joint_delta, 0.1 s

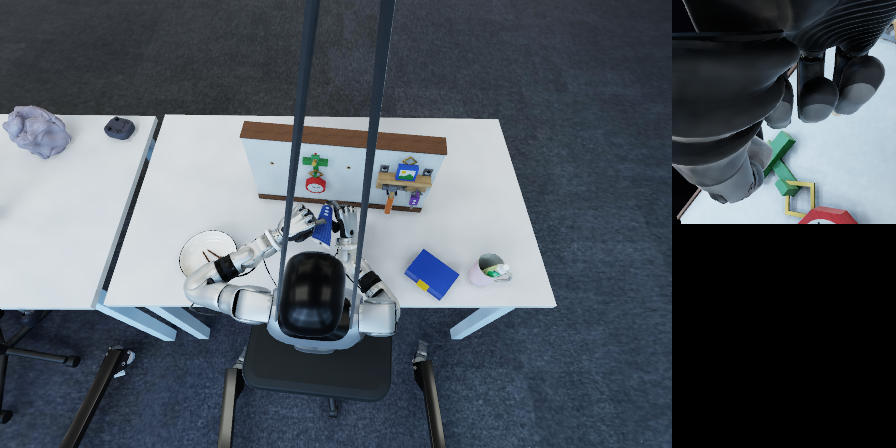R joints -16 -15 41 11 -33 -2 -50, 347 14 175, 36 92 15, 48 -32 82, 16, tips -41 79 126, -38 108 127, -32 75 77, -47 78 73, -57 81 60. L joints -15 62 -34 -40 33 2 13, 251 17 229, 27 -76 -59, 34 -50 80, 18, tips 15 82 129, 12 113 129, 14 81 76, 29 84 75, 42 84 66. Camera -196 -47 1057, 48 3 -88, 9 -100 2

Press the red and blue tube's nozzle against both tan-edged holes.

R507493504480498507506484t500499501i500500500l500500500 L496495496516505492506482t500500500i500500500
